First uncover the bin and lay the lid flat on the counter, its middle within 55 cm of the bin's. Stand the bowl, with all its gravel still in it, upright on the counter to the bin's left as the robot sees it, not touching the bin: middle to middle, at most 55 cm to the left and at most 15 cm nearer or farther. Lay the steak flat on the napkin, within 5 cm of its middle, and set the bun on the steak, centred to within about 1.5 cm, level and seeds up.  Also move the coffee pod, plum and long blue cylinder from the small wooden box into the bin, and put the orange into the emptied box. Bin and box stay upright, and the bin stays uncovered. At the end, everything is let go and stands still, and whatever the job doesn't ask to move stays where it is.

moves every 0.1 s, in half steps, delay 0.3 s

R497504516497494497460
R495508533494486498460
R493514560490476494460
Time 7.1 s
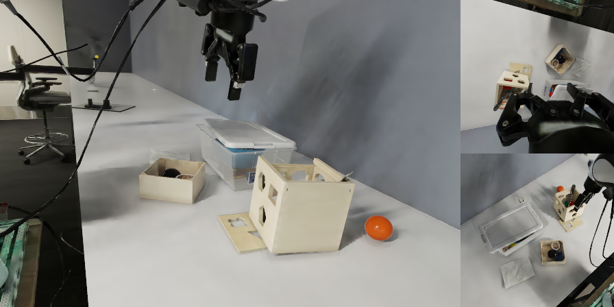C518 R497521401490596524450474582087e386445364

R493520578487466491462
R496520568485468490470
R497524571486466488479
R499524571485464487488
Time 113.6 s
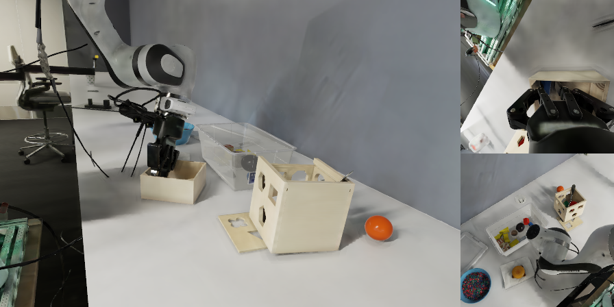C518 R460584430488591461526540588036e402449388

R495504493
R497496495
R498492496
R498492496
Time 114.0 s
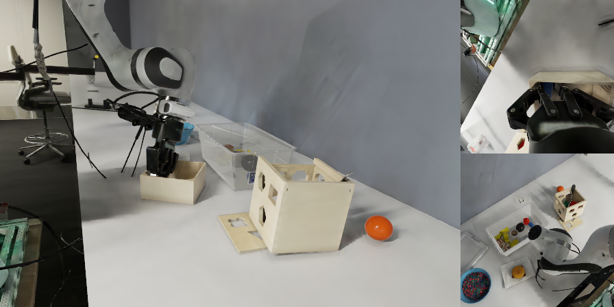C518 R460586429489592462526539588036e402449387

R498492499
R497492500
R499494502
R499496502
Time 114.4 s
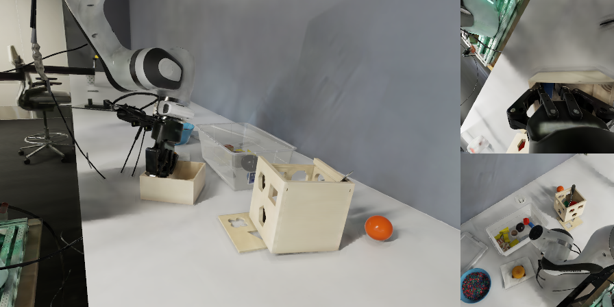C518 R460586429489592463527539588036e402449387

hold
hold
hold
hold
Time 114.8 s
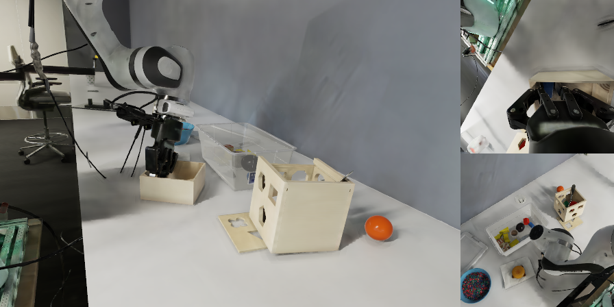C518 R460585429489592463527539588036e401449386

hold
hold
hold
hold
hold
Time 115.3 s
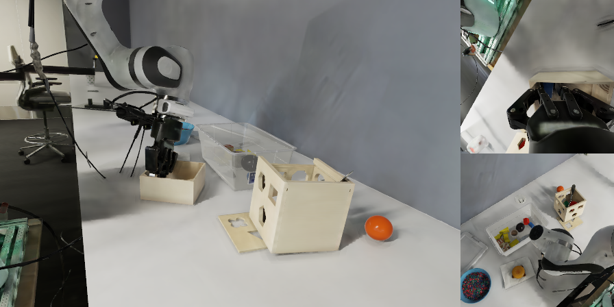C518 R459585429489592463526539588036e401449386

R502500501500500500464
R502500501500500500464
R502498501500500500466
R502498501500500500473
R502498501500500500473
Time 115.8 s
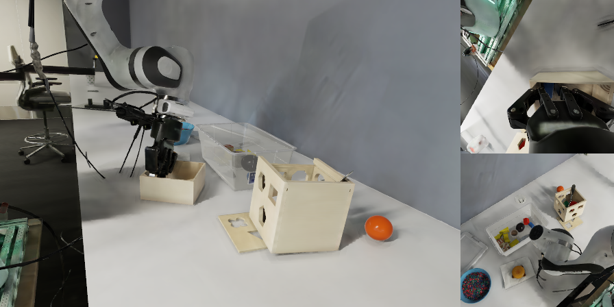C518 R459585428489592463526539588030e401449386

R500498503500500500473
R504480511
R506460518
R511422533
R512392547
R516368558
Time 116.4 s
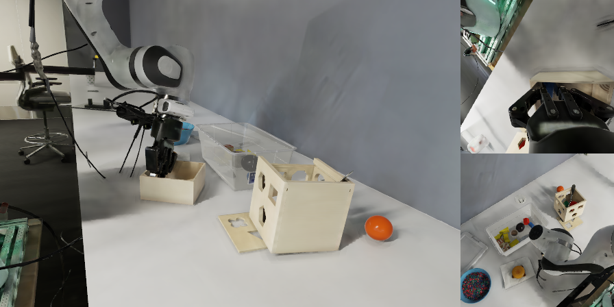C518 R459585429489592462526539588027e401449386

R515358568504500501490
R531368580510492501490
R549384590516484500490
R564422588518478500490
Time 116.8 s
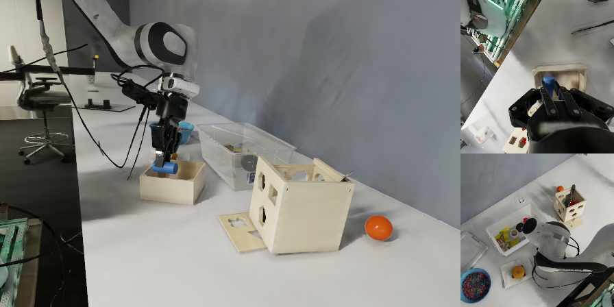C518 R463569434490592461526540588027e399448384

R570456582520474501490
R572484576519474503490
R579504574520472504490
R589516574523470504490
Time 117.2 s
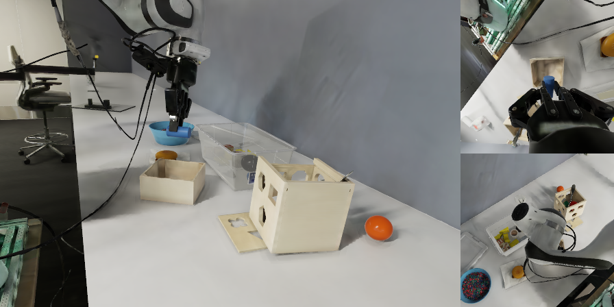C518 R470550444496594467519533592027e397447383

R587522570523472504490
R590522570523472504490
R592520574526472504490
R587518573526472504490
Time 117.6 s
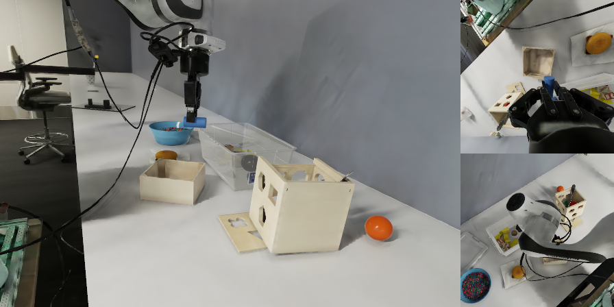C518 R479547452500596473506527596027e400448386

R590524573526472504490
R592528574524470505490
R587532570524472505490
R574558561520478504490
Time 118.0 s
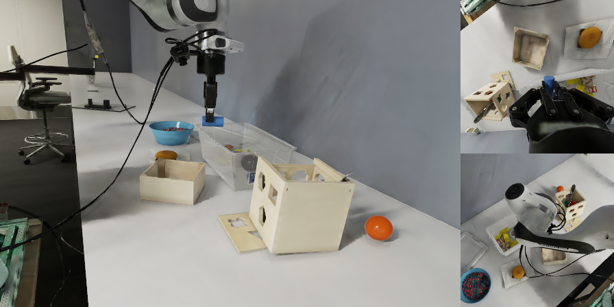C518 R490547459502599483490517598027e405451390

R559584551517484504490
R546604545515488505490
R532584536512492505490
R520586528509496502490
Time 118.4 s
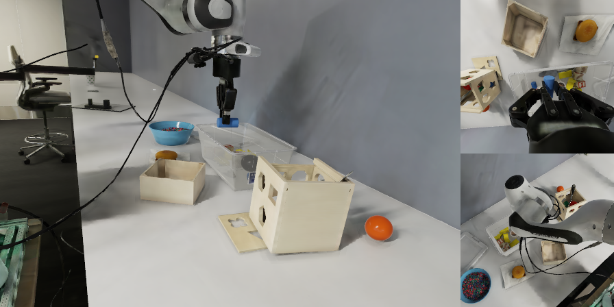C518 R501551467501600494475506597027e412455395

R513586525508500499490
R506588521508502499490
R500588516507502501490
R497580513509502502490
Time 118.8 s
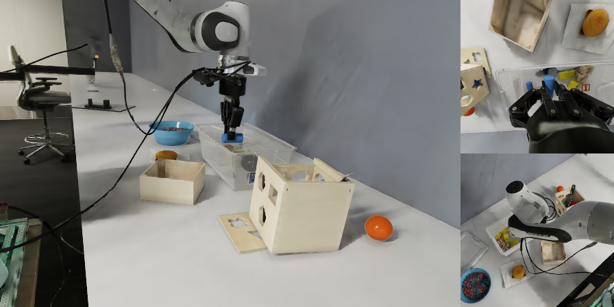C518 R505562469500600496470504595027e417458399

R497570513509502502490
R497558513507502501490
R498550511507502501490
R498544511508502499490
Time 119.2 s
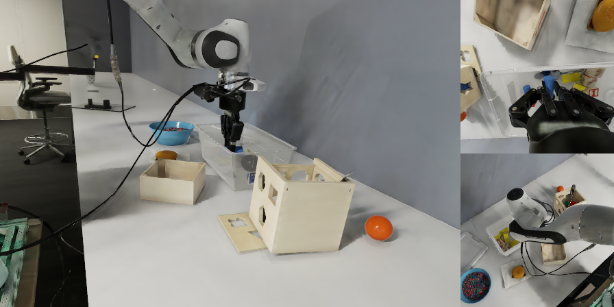C518 R505572470500600496469504595027e419461402

R498542511508502499490
R496540510507504501490
R496540510507504501490
R497540513507504501490
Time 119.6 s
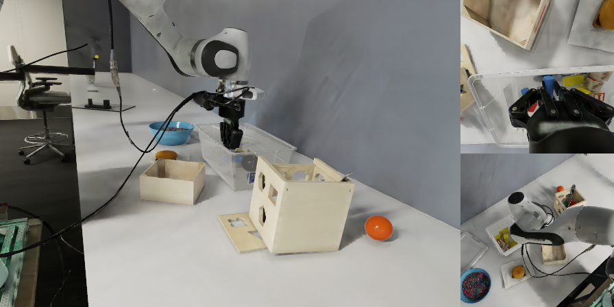C518 R505577470500600496469504595027e420462403

R497534513507504501490
R497528513507504501490
R497524513507504501490
R499520513508504499490
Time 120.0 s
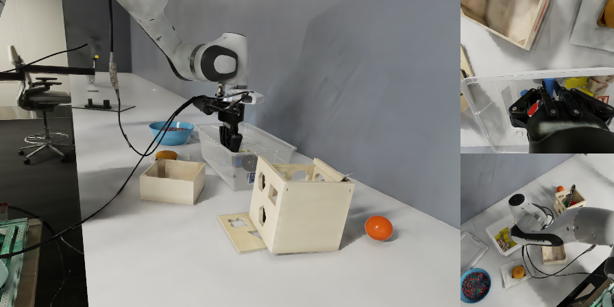C518 R504580469500600496469504595027e421463404

R499520513508504499490
R498518509507502501490
R499514504
R502506501
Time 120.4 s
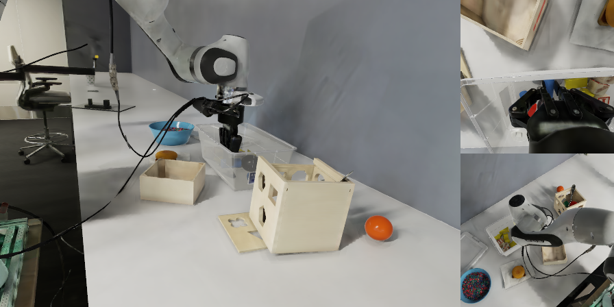C518 R504581470500600497469503595027e421463404

hold
hold
hold
hold
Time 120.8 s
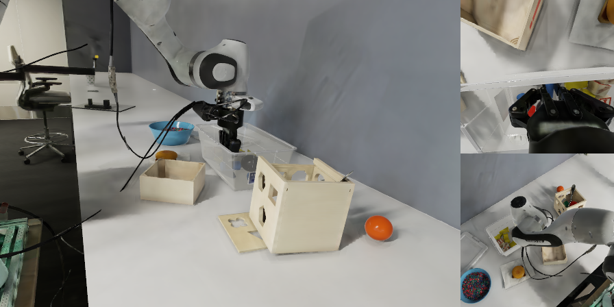C518 R504584471500600500470500596027e422464404

hold
hold
hold
R500496500500500500523
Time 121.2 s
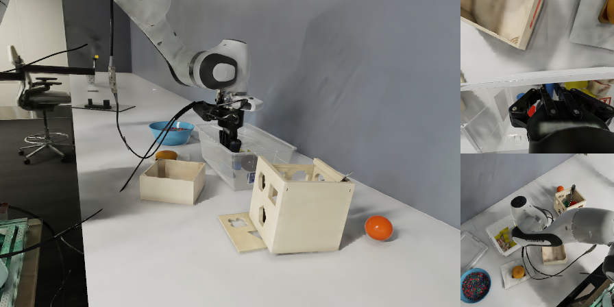C518 R504584471500600500470500595027e422464404

R500496500500502500523
R500496500500502500523
R500496500500500500517
R500476500500500500509
R498458499
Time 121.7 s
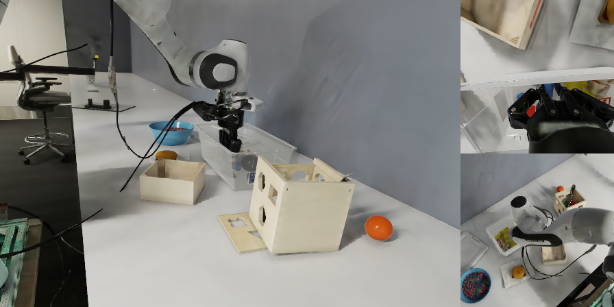C518 R504584471500600500470500595033e422464404

R500418494
R499384489497496503500
R509360474496488502500
R523350459496480502500
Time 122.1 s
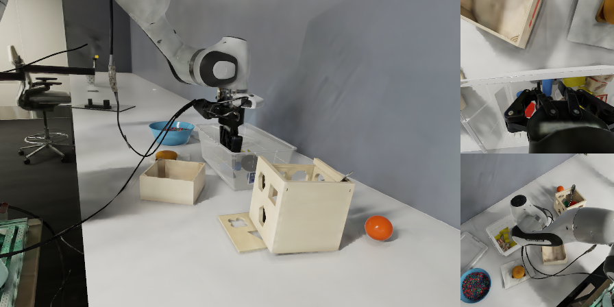C518 R505581472501600501470499595050e421463403

R539366436493468502500
R554388420492458501500
R563422415490454499500
R566450414489452498500
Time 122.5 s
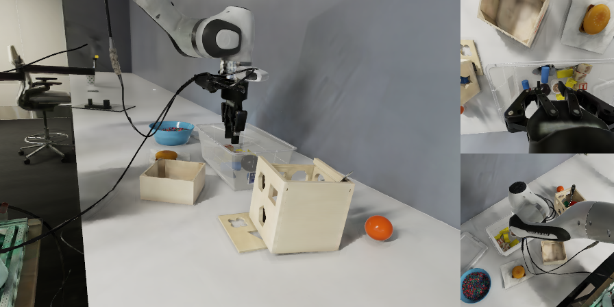C518 R506564471500600502466498594050e418459399

R550474433490462499500
R552486434489460498500
R555490431489458498500
R546494444489466498500
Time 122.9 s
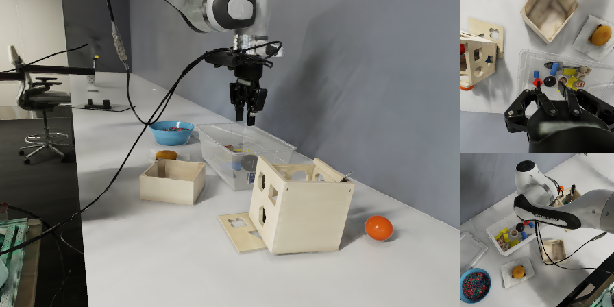C518 R515548460501600502445499583050e417456394

R554498438490464499500
R560504433489458498500
R551506444490466499500
R558508439489464498500
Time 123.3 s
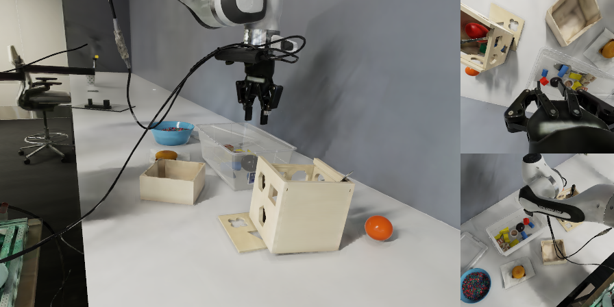C518 R521545452502600501430501571050e418456392

R562510435489460498500
R553508448490468499500
R560508440490464499500
R566508436489460498500
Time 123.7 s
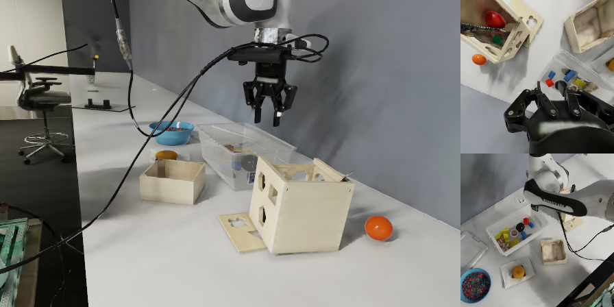C518 R527545445503600500419502559050e420457390

R554508446490468499500
R560508440491464498500
R566508436491460498500
R555508449491468498500
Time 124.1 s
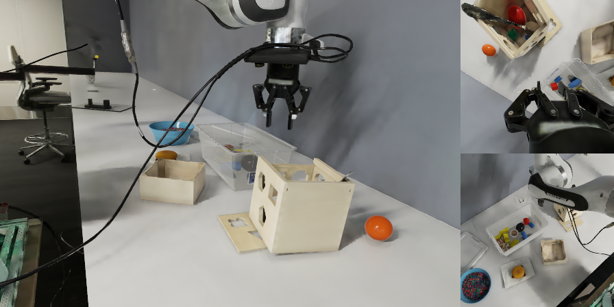C518 R534545437504600500410504543050e423458389

R563508443493464496500
R567510439493460496500
R558510452493468496500
R566510446493464496500
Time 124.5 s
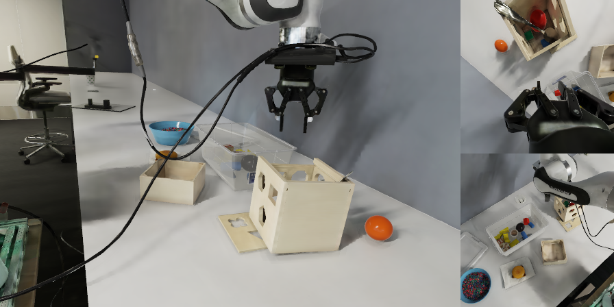C518 R541544429505600499404505526050e426459388

R571510442494460495500
R561510455494468495500
R566512449495464496500
R571514445497458495500
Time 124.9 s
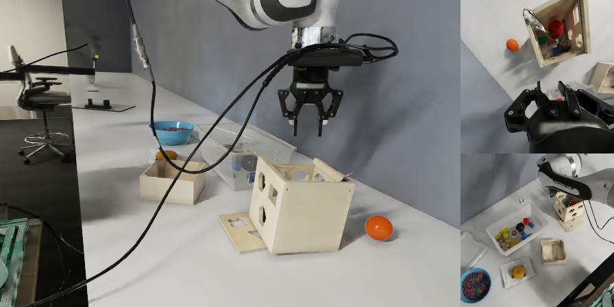C518 R548544420506600499400506506050e429461386

R578516441497452495500
R585518436498448496500
R583520437500448494500
R584522440501448496500
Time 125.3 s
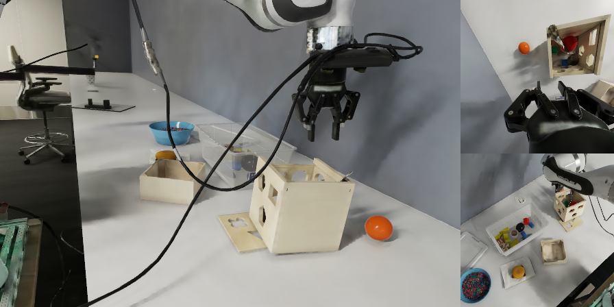C518 R555544411508600499401508486050e433464384

R581526446501446496500
R579530449501446496500
R575536454501446496500
R569538457503448497500
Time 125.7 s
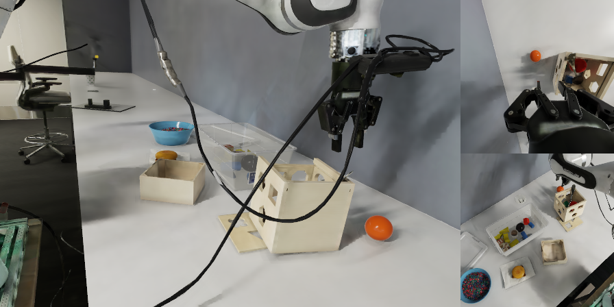C518 R564546400510599501408510461050e439468381

R556532472503462497500
R548534478503466497500
R542536486501468498500
R536536489501468498500
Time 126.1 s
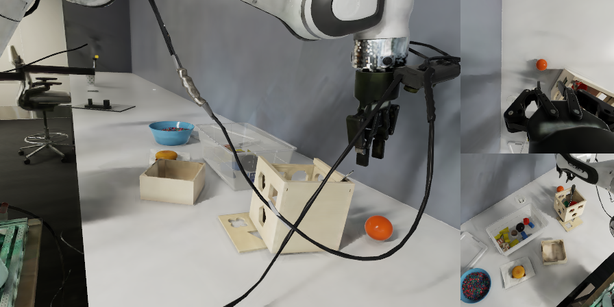C518 R571549392511599503421511440050e444473377

R531532492501476498500
R525532495503480500500
R521530500503484500500
R520530501503486500500
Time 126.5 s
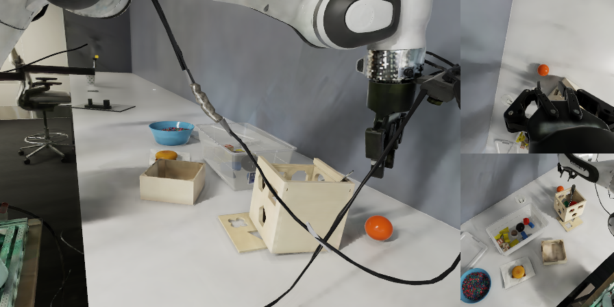C518 R576553388512599506433512427050e448477375

R517530502503486500500
R517530502501486498500
R517530502501486498500
R517526502501490498500
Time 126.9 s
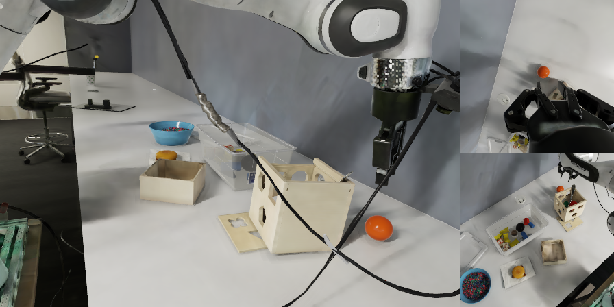C518 R578556387511599507440513421050e450480374

R516520503503494497500
R516516503
R515514505
R513514503
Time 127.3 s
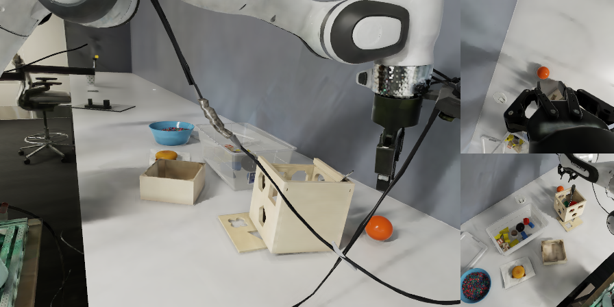C518 R578558386510599508444513418050e451481373

R512514505
R510514504
R509510502
R507504501
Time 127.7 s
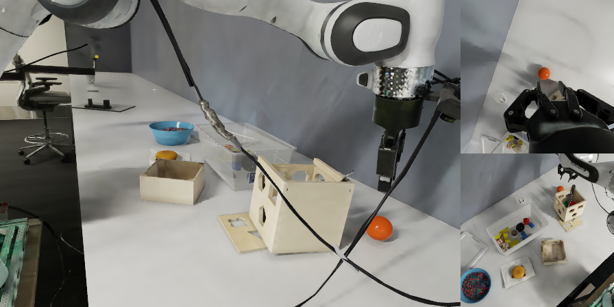C518 R579558386511599509445514417050e451481373

R504498501
R503496500
hold
hold
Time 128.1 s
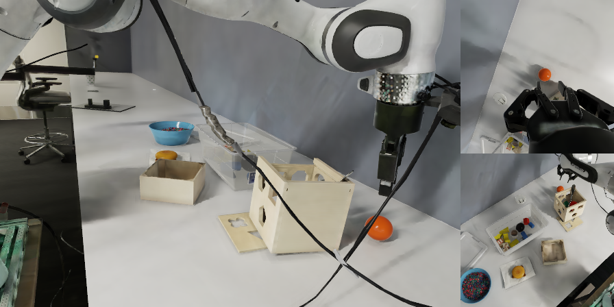C518 R580560387512599509445514417050e452482373

hold
R494502500
R494502500
R494502500
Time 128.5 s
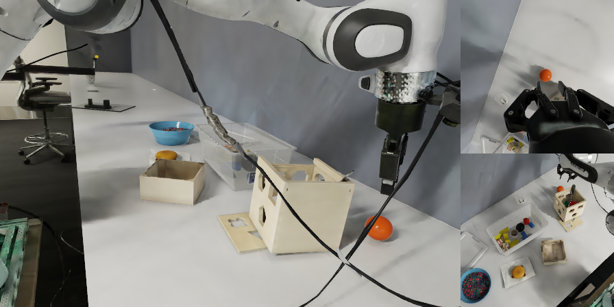C518 R580560387512599510445515417050e452483373

R496500499
R496500499
R496500499
R496500499
R496500499
R496500499
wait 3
R500520503500500503520
R500542506500500503520
R502570510500500503518
R508588512502500501509
R512592513
R515578513
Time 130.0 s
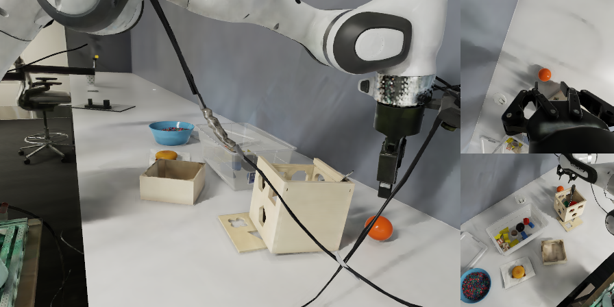C518 R580562387510599510445513417064e453484373

R515562510
R515548510
R515538510
R515532510
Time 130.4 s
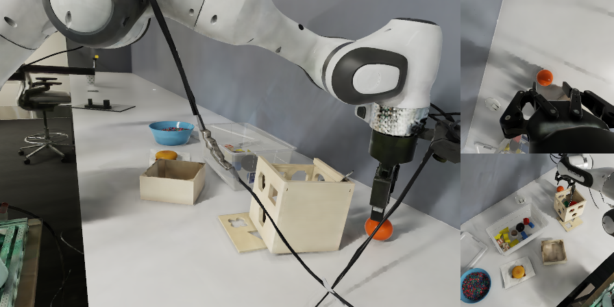C518 R579574388508599510445513418069e455488373

R513528509
R513526509
R513524509
R513524509
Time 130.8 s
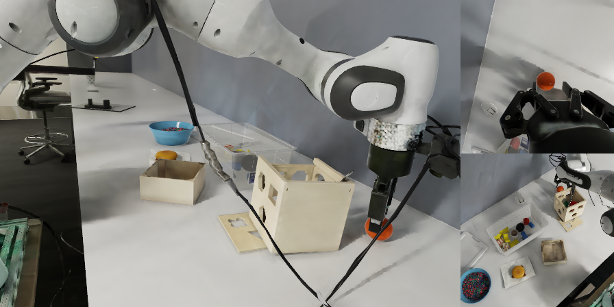C518 R580581388508599510445513418069e457491373

R513524509
R513518509
R513512509
R512506508
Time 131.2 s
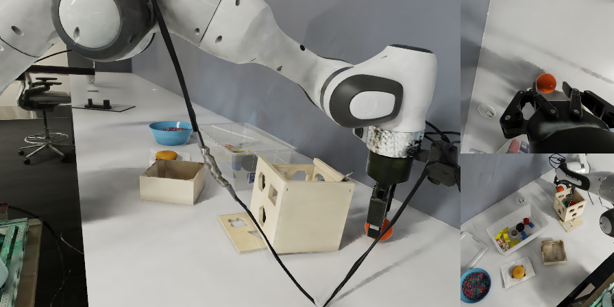C518 R580584389508599511445513418069e457492373

R512504508
R512502508
R512502508
R510504506
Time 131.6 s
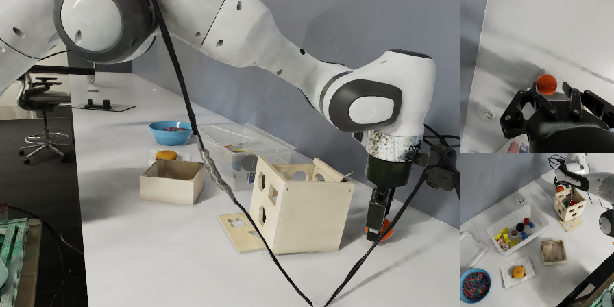C518 R580586389508599511445513418069e458493373

R505504504
R503504500
hold
R500500494
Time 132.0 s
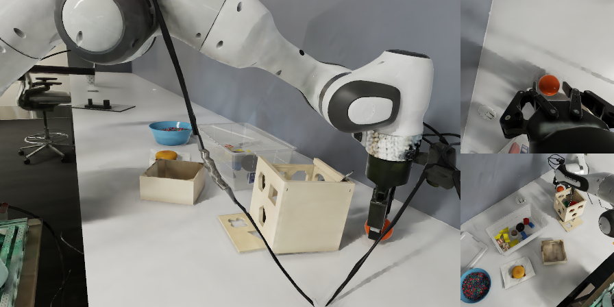C518 R581585390509599511445514418069e458493374

R500498494
R498498496
hold
hold
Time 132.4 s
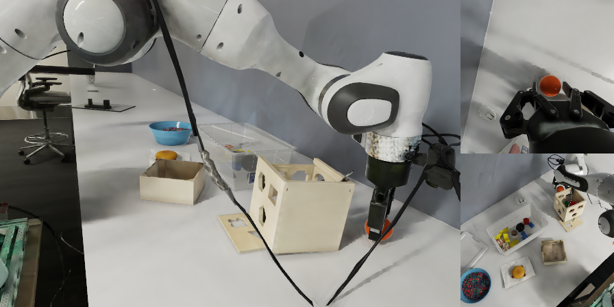C518 R582586390510599511445514417069e458493374

hold
hold
R499498502502500501460
R497498500502500501460
R498498499502500501460
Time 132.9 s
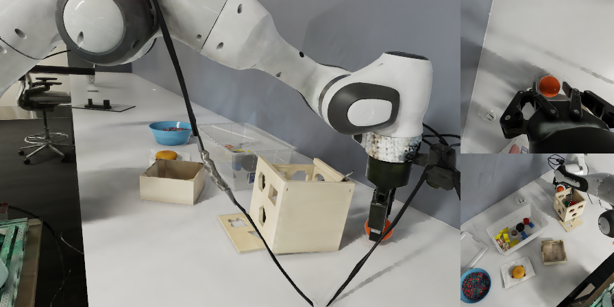C518 R582586390510599510445514417069e458493374

R498498499502500501460
R498496499502500501460
R498496499502500501460
R498478499500500503460
